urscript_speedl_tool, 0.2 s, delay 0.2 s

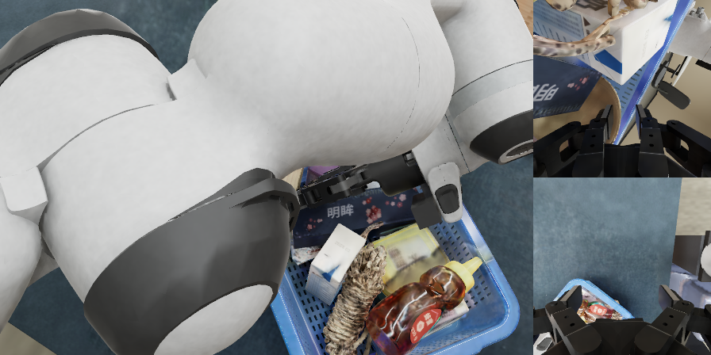R 273 468 25, 1 100 0, -48 0 -88, 85. L 33 670 303, -88 43 -20, -26 -80 -55, 26. Camera 782, 0 89 45, 100 0 0

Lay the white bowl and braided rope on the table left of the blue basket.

speedl(in_tool([0.000, 0.000, 0.000, 0.00, 0.00, 0.00]), a=5) # right
rq_move(0) # right
speedl(in_tool([0.000, -0.002, 0.000, 0.00, 0.00, 0.00]), a=5) # left
rq_move(177) # left
